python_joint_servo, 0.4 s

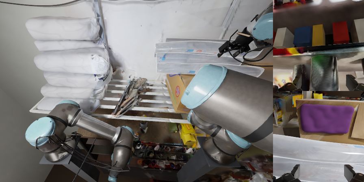R joints 44 -127 111 -96 -70 -42, 374 -526 982, 48 -1 -88, 1 100 -1, 87. L joints -7 33 71 -215 -26 -68, 324 27 44, 88 -26 -41, 28 96 0, 88. Camera -254 2 1236, 76 2 -65, 2 -100 -1
right.servo_j([0.768, -2.210, 1.936, -1.669, -1.226, -0.728])
right.gripper.move(0.087)
left.servo_j([-0.121, 0.584, 1.241, -3.745, -0.452, -1.183])
left.gripper.move(0.088)

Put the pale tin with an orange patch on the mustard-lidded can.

left.servo_j([-0.071, 0.600, 1.182, -3.791, -0.470, -1.084])
left.gripper.move(0.087)
